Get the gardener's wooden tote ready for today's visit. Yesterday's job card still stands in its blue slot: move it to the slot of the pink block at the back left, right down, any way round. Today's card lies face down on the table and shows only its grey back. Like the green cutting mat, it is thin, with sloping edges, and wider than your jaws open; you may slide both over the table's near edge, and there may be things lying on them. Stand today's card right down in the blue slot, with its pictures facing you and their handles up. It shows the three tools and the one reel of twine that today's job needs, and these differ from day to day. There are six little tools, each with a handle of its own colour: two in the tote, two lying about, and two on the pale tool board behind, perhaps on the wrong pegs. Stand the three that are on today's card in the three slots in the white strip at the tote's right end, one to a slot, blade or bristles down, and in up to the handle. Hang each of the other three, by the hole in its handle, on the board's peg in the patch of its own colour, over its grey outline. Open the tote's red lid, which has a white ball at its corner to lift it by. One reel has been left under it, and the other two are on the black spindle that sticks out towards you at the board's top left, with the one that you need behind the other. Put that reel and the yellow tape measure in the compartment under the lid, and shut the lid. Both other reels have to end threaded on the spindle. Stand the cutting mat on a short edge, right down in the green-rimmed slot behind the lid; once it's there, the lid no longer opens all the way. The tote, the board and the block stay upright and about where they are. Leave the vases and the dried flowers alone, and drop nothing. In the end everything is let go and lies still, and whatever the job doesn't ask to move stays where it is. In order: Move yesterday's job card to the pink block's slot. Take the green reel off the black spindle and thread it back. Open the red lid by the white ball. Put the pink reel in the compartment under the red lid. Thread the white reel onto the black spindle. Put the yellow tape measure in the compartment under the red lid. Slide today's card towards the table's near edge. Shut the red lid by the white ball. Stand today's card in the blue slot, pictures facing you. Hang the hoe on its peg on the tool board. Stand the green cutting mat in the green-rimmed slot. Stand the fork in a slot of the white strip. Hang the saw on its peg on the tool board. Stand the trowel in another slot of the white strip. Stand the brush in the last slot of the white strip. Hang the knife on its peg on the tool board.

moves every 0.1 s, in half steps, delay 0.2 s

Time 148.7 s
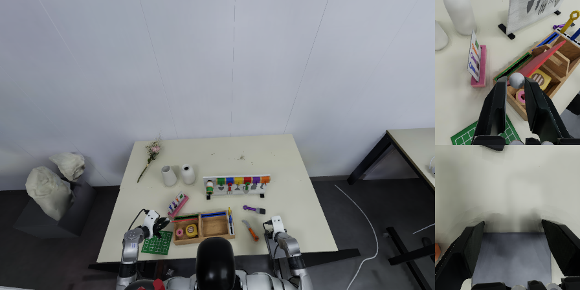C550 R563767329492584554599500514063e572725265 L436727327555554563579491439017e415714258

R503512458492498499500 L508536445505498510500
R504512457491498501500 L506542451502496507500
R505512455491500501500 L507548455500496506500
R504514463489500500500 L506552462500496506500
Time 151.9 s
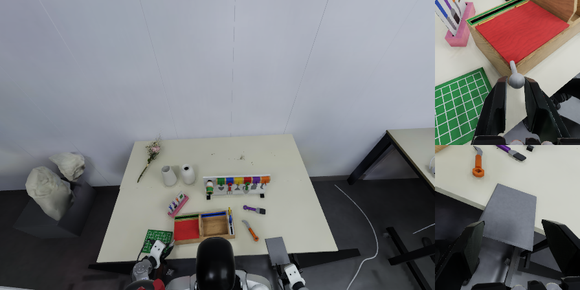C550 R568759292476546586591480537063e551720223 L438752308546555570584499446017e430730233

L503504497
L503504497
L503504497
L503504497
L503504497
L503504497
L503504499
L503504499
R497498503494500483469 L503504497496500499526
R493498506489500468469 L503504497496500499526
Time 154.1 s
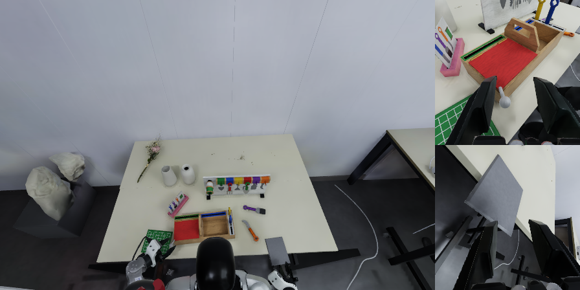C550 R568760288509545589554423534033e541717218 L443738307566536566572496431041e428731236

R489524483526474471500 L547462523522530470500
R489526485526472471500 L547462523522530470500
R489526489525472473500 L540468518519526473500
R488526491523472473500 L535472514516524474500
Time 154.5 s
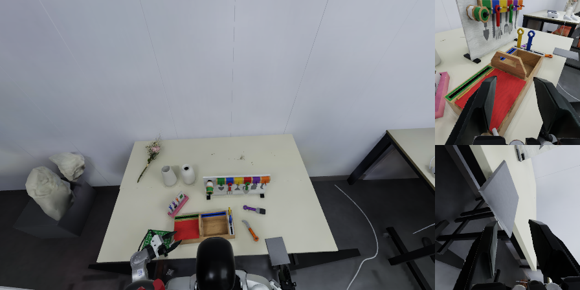C550 R568763286503527596533409524033e542724221 L451731312581515557558497419041e428736244

R488526493523470474500 L525480508512518481500
R486526497523470473500 L519484505508514484500e495500518
R484524502523472474500 L512492502504508491500e493494506
R481522505520472476500 L506492500502504494500
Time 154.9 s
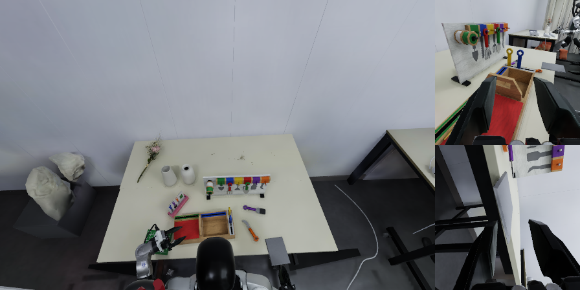C550 R567766286490509599514402511033e548729227 L456727315588499547547498412041e428739251

R480518518510480485500 L502494501
R480514529503488493500 L502494501
R481508533 L503496499
R486504525 L503496499
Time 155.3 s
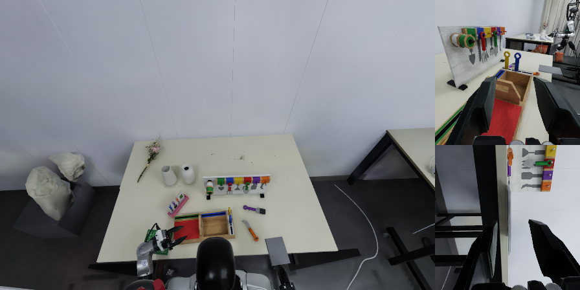C550 R566769288478500598501400501033e552733233 L457726315589497545545498411041e428738252

R489500522e507498503 L503496499
R489502522e507498503
R489500524 Le491490496
R488502519 Le491488496
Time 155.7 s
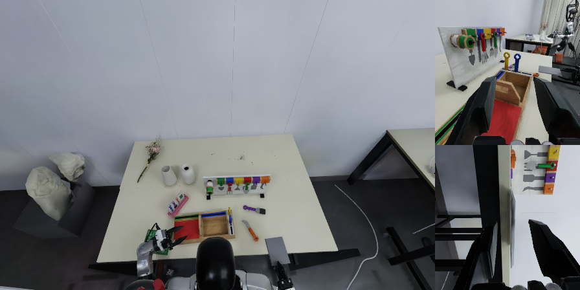C550 R564769292477501597501400501033e552734234 L457726315589496545545497411041e427738252

R489500522
R489500522
R490500520
R490500513
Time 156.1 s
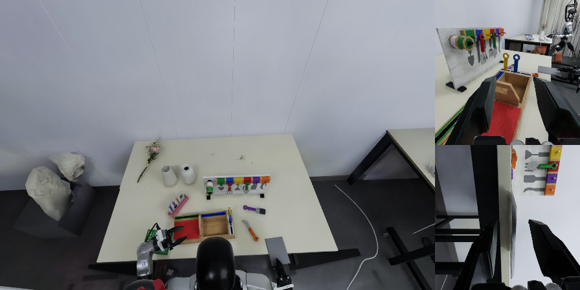C550 R564770295477501597500400502033e553734234 L458726315590496544544498410041e427737251

R493500508
R494500504
R494500504
R494500504
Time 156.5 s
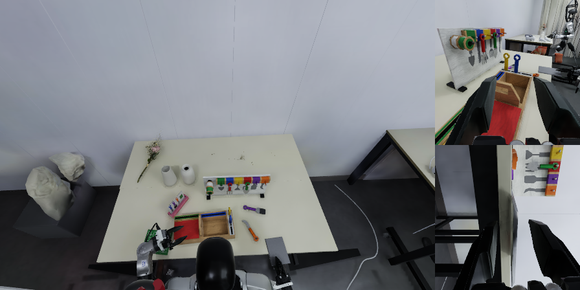C550 R563770296477502597500400502033e553734234 L457726315589496545545498411041e427737251

R493500506
R494500504
R497500503
hold
hold
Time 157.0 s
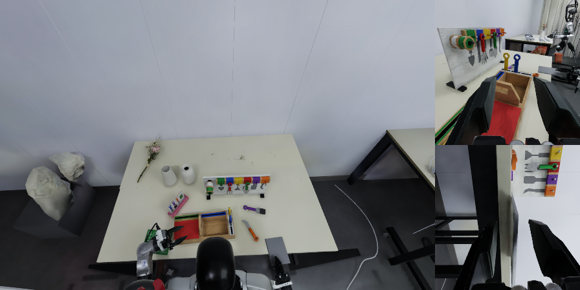C550 R563770297477501597501400501033e553734235 L457726315589496545545498411041e426737251

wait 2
R500500500500500500467
R500500500500500500467
R500500500500500500482
hold
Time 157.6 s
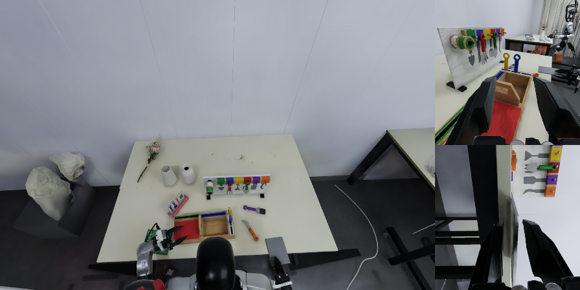C550 R562769297476500597501400501011e553734235 L457726315589496545545498411041e426737251

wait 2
R500480500
R498458499
R489440511496492511497
R482432525497486525497
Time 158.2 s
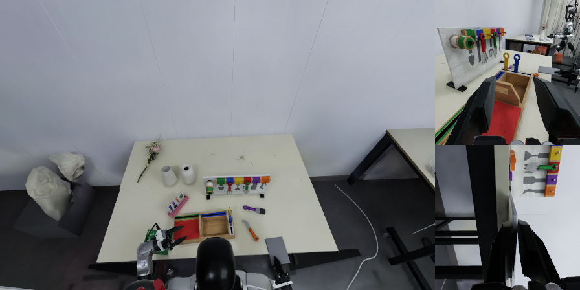C550 R562768297476502597501400502004e553734234 L457726315589496545545498411041e426737251

R474436533493480534497
R471438532492480538497
R470438533489480539497
R468438533489480541497
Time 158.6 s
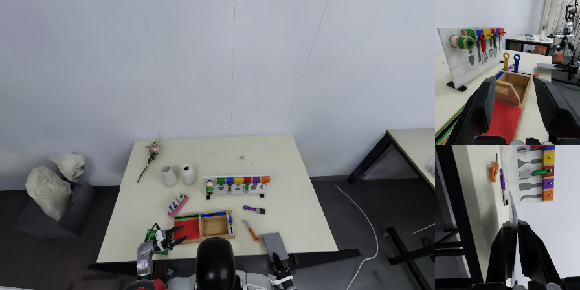C550 R559760301468505595513401509004e555730232 L457726315589496545545498411041e426737251

R468438533489478541497
R468438533490480543497
R468440533490480543497
R470440533488482542497
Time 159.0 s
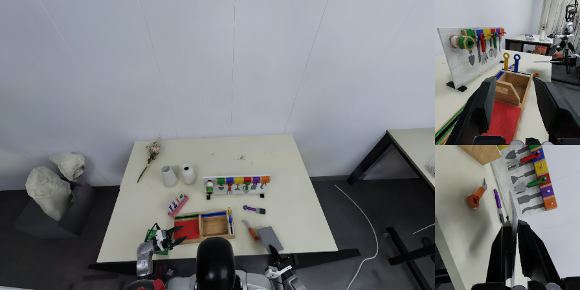C550 R554751307454505589531408522004e562725235 L457726315589496545545498411041e426737251

R473440537488482542497
R473438537488482542497
R473440537488484542497
R473438537488482542497
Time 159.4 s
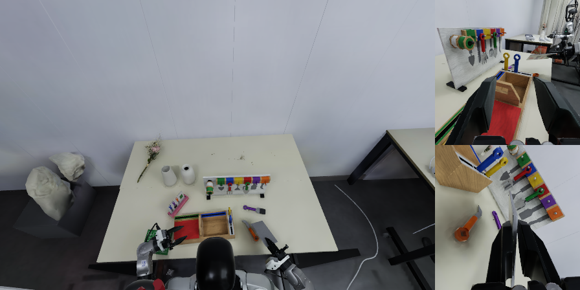C550 R548742312442502581547419536004e570718242 L457726315589496545545498411041e426737251

R471440536490482543497
R474438535490482543497
R474440533488482542497
R474440535486482542497
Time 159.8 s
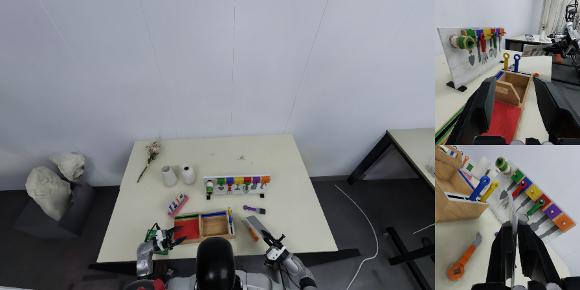C550 R543734318432495573558435549004e575712252 L457726315589496545545498411041e426737251

R476440536486482542497
R476442536486482542497
R486462525491490529497
R497482514494496515497
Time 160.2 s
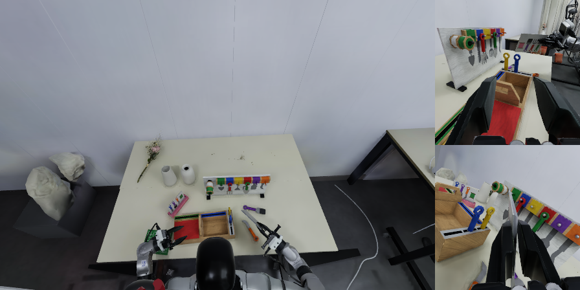C550 R537725324426485565564455562004e577710260 L457726315589496545545498411041e426737251

R502492505
R500488504
R500486504
R500488504
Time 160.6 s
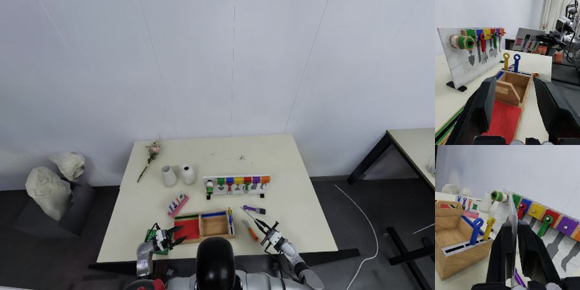C550 R536723325425481564566465567004e577710263 L457726315589496545545498411041e426737251

R500488504
R501490503
R501494503
hold
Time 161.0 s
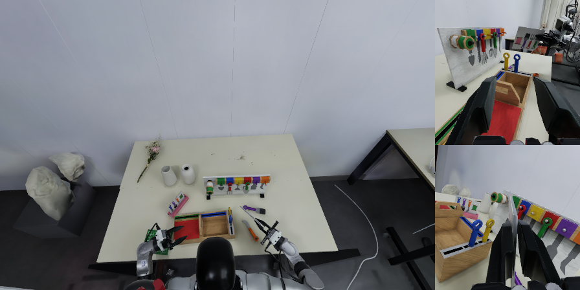C550 R536722326425481563566464566004e577710263 L457726315589496545545498411041e426737251

hold
hold
R494488504501496515497
R488478508500494532497
R485476511496492543497
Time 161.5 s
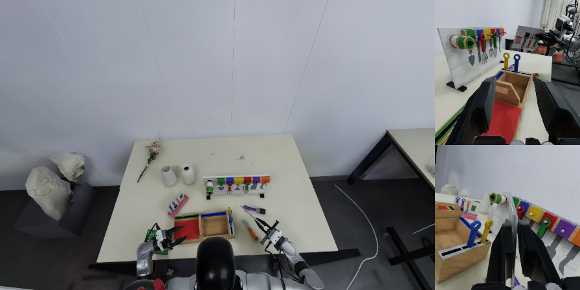C550 R536721326425479563566464566004e577710263 L457726315589496545545498411041e426737251

R483482511493490547497
R482478512493488547497
R482478512495488547497
R482478512493486545497
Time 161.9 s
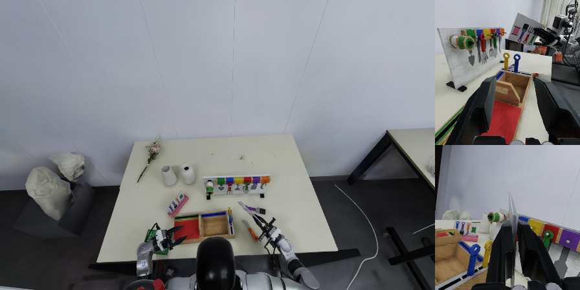C550 R534716329431460560570480568004e575718265 L457726315589496545545498411041e426737251

R480478512495486545497
R479478511495486545497
R479478511495486545497
R479476509496486543497
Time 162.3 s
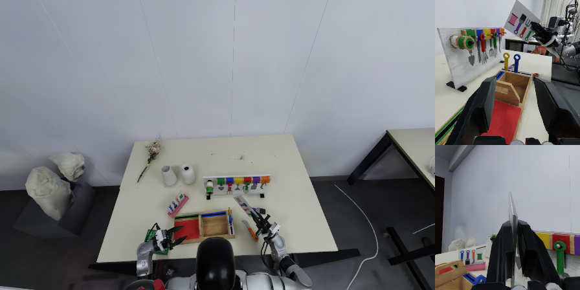C550 R531711332441442557569502573004e572726268 L457726315589496545545498411041e426737251

R477474508498486544497 Le493490497
R477474510498486544497 L523484513495504485495e492494514
R477476510498486544497 L544468526489508472495
R481484505497490529497 L541470522489508474500
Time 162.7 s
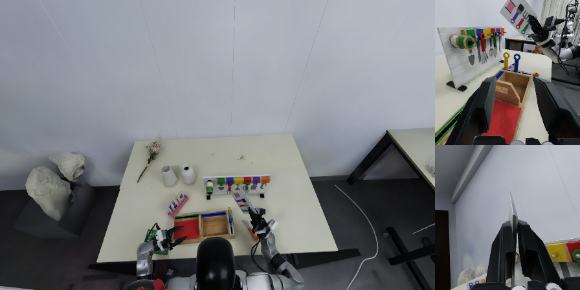C550 R528706334457428555561521576004e566733272 L458726315589496545545497411041e426736251

R480484503498490527497 L545470522487510473500
R477478504500488532497 L554466527484512468500
R480480503502488529497 L545470522489510474500
R480482503500488528497 L548474521485510473500
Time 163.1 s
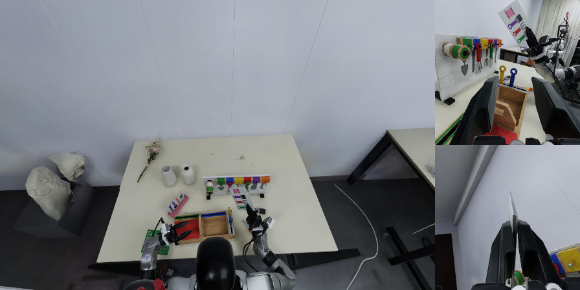C550 R526703336471421554552535578004e561738275 L465720320589484542540485409037e426737256

R477478504500488532497 L552468527484510470500
R478480502500488528497 L546470520489510474500
R478478502502490529497 L548472521486512475500
R477476504502488533497 L554468527484512470500
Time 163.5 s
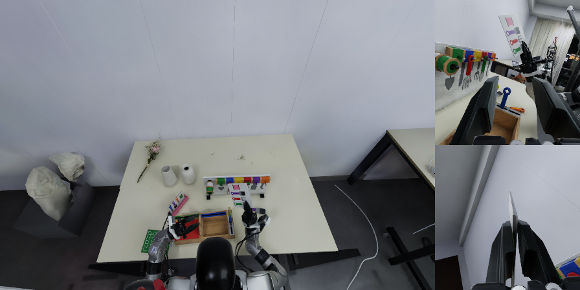C550 R524699338485417554541544580004e554742279 L473714325587471539531472409037e429740264

R478478500503490527497 L545470522488510476500
R480482503501490526497 L547474523486510475500
R475478503501488530497 L554468527486512471500
R474478501504488527497 L546470520489512474500
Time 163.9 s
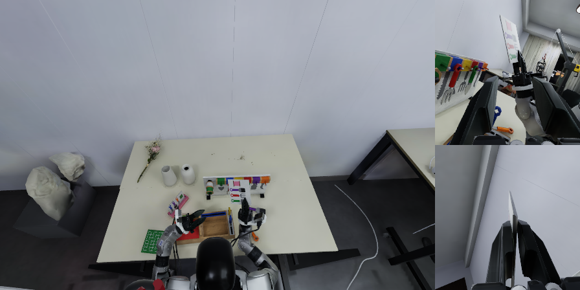C550 R523696340499416554529552581004e546744282 L481709329584461537521461410037e434743271

R475478503503490527497 L547472523488512476500
R475476503503490531497 L555466525485512473500
R476476501503490527497 L550468521490510475500
R482486497504492512497 L550470521489510474500
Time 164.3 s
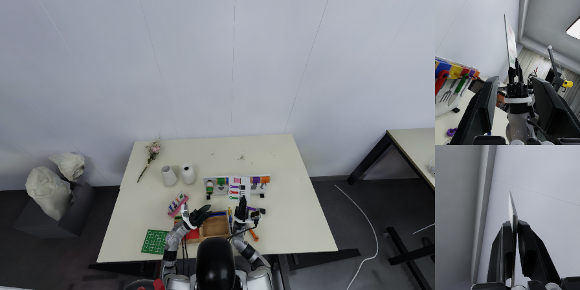C550 R521693342513417555515556581004e539745285 L488704334578450537510452413037e441745277

R484492492504494500497 L553466525489510474500
R482490491505494498497 L548466519492510477500
R481488488505496498497 L543470517494508487500
R483490489505496498497 L542470514498506493500
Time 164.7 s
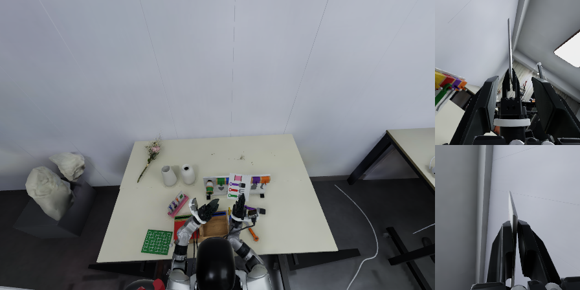C550 R521692343520419556509558581004e534745287 L496699339571440537497444417037e450746283

R484488487507496498497 L543466510500506496500
R488492491505496498497 L533476504
R493494495 L527480502
R496498499 L528478500
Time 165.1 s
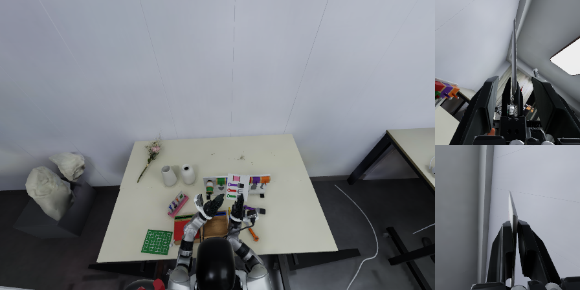C550 R519692342518419555508557582004e534745287 L501695342568438538492442419037e455744287

L528478500
L527480497
L526482499
L526480499
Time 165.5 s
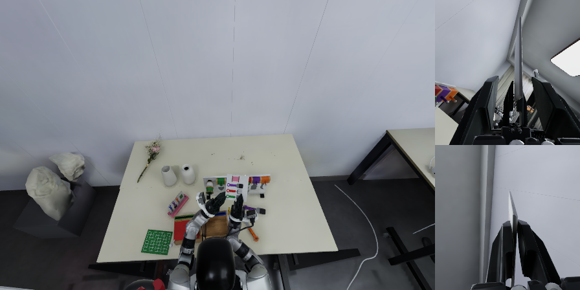C550 R518691342518418554508556582004e534745287 L503693344568438539492441419037e457743290

L526480499
L523484496
L520488493
L516490491
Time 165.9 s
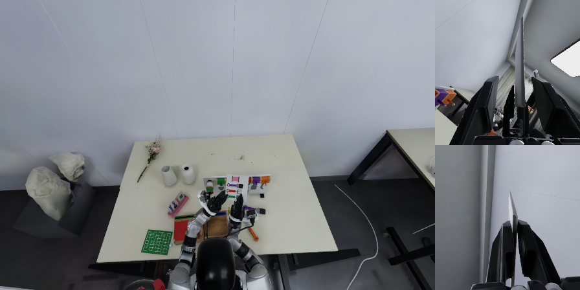C550 R518691342518418554508556582004e534745287 L505691345568438539492441420037e458742291

L516488491506502502500
L514488491506502500500
L514490491506502500500
L512492492
L507494494
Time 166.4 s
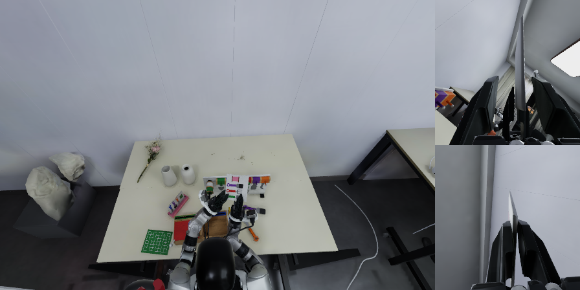C550 R518691342517418554508556582004e534745287 L506690345568437538492442419037e459742292

L503496497
hold
hold
hold
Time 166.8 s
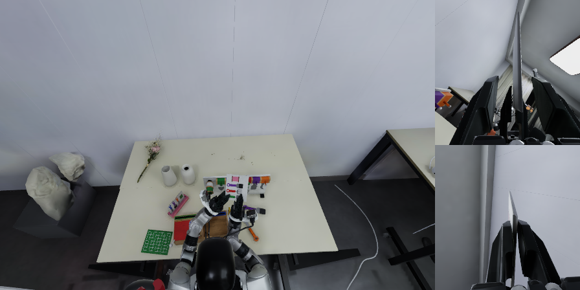C550 R518691342517418554508556582004e534745287 L507689344568437537492443418037e459741292

hold
L501500498500502500463
L501500498500502500463
L500500500500500500478
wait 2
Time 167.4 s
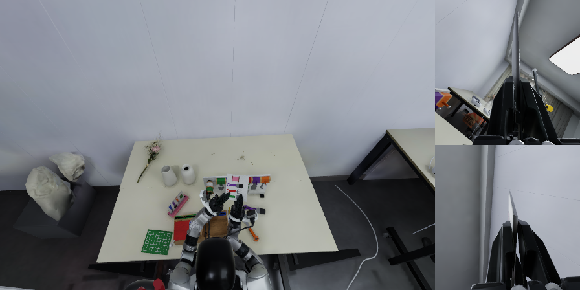C550 R518691342518418554508556582004e534745287 L507689344568437536491443418004e460741292

hold
R500500500500500500529
R500500500500500500529
R500500500500500500521
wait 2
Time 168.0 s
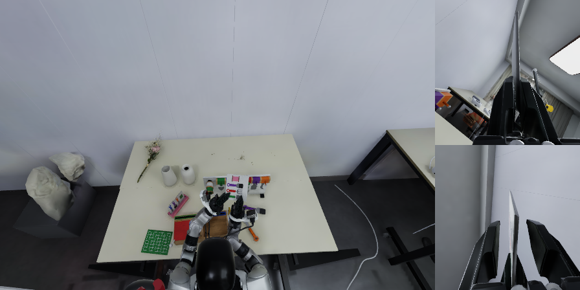C550 R518691342518418554508556582030e534745287 L507689344569437537492443418004e460741292

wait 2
R495522485
R490544470
R488556465501498492500 L483514493
R489548468504494484500 L469526486
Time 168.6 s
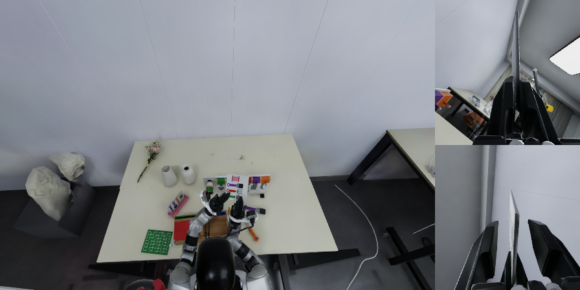C550 R518693340517418554508556582032e534746286 L507689344569437537492443418004e459741292

R492540477506490472500 L460518504505502515497
R496536483507486466500 L460496525509504527497
R498532489508484462500 L459492540510506536497
R502532490506484462500 L460498538508506535497
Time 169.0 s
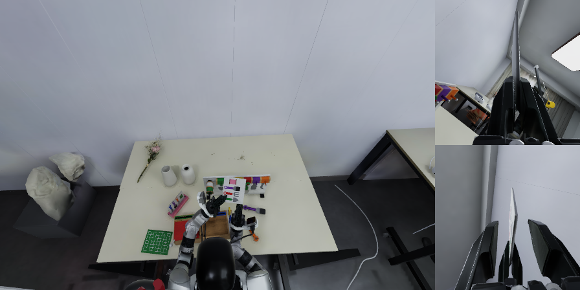C550 R517702336505415553512553584032e539748279 L503693344573441535495445417004e455741291

R503532493506484462500 L458506531508506535497
R505534493505486459500 L457510528511504539497
R505534493504486461500 L462520522510506540497
R507534494505486459500 L463526518510506540497
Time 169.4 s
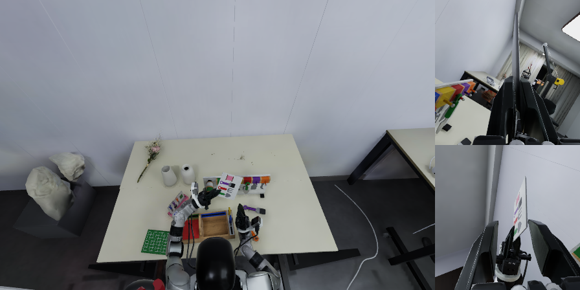C550 R517707334478415547516544588032e550745276 L497692350586458528504451413004e445730299

R508536495507486460500 L463530513510504540497
R508536495507488460500e529482492 L464532510510504540497
R511536494507488460500e524482492 L462534505512504541497
R509534493508488458500 L463536501512506541497
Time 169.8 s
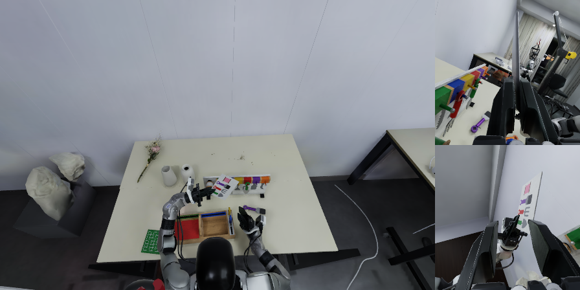C550 R517712332452422539517536592032e558740275 L491696352595479522512460409004e439720301

R507536492507488453500 L464538499515506540497
R507534492508488456500 L465538497516506541497
R509532493510488457500 L468542494516506541497
R508532495510488457500 L469544492516504541497
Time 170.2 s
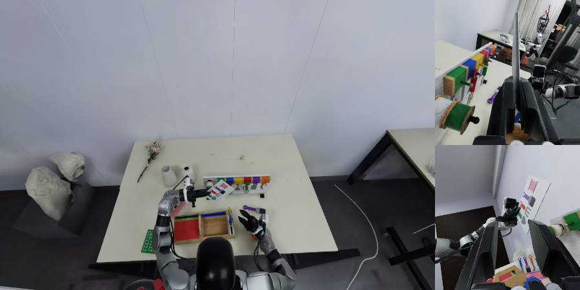C550 R518719331431435531516528595032e563736275 L486703351599503516516471406004e435713301

R508534495508490456500 L473546487516506541497
R509536493508488456500 L476546484516506541497
R511536494508488456500 L481552484516508541497
R511536494508488456500 L484558481516508541497
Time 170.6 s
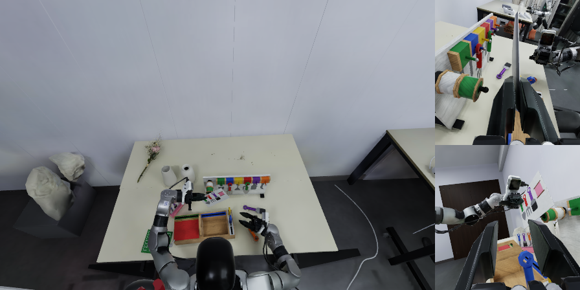C550 R519724329414454521513518597032e566731278 L481712349596527512517483403004e433711300

R510534495508490458500 L490562481515506540497
R510530495506490462500 L496556483514504535497
R511522498505494470500 L500542489511504526497
R511524498506494468500 L499532497508500514497e490496492
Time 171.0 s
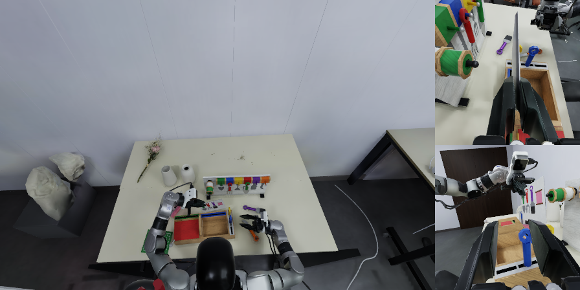C550 R520729327403476510508511599032e569726280 L480724344587549508513494401004e430711298

R511528498509492465500 L496526505505498504497e492498493
R511520500506494472500 L496512505
R511520500506494474500 L502500507504498495497
R513518501506496474500 L497498507503496497497
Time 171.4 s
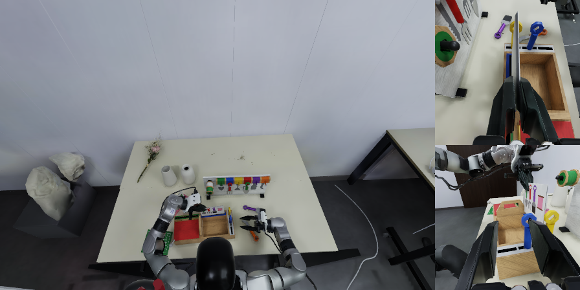C550 R521734326400495503503506600032e570723282 L480732343581558508511498401004e429711297

R512518502508496473500 L497498507503496497497
R510510502505498481500 L497494507503496497497
R509508504505498482500 L497492507501496496497
R510510502505498481500 L497490507501496496497
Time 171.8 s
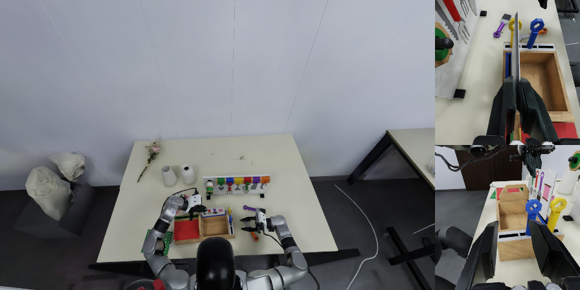C550 R521737325401510498498504600032e570720283 L480733342581558508510499401004e429712296

R510512502506496479500 L496488509501496496497
R510512502506496479500 L495488509503496497497
R507504505505498487500 L495488509503494497497
R507500505504502495500 L495488509503496497497
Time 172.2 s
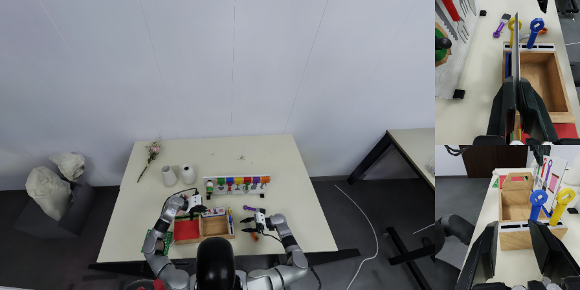C550 R522740325403522494494502600032e571718283 L480734342581558508510499401004e429712296

R506496507 L498490506
R506494507 L499496504
R506494507 L502496501
R506494507
